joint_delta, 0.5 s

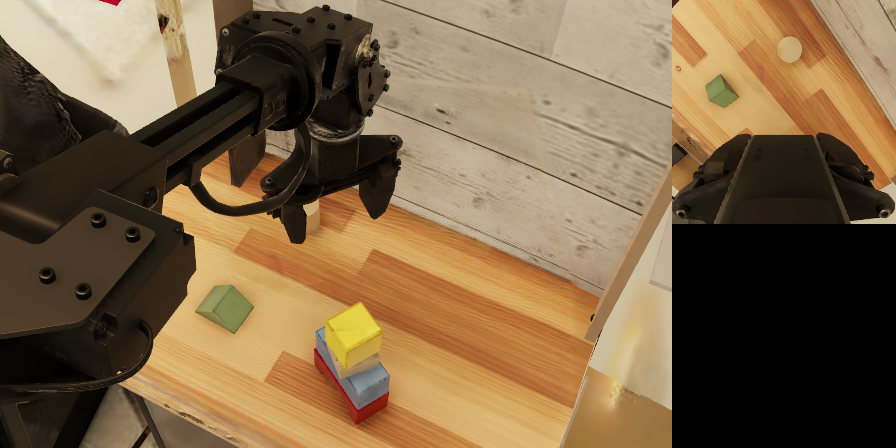R joints 0 10 17 1 65 -50, 314 1 120, -2 1 -100, 75 -66 -2, 50. Camera -12 -155 636, 51 24 -83, 43 -90 0

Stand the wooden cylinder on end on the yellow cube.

R572607413502474574501
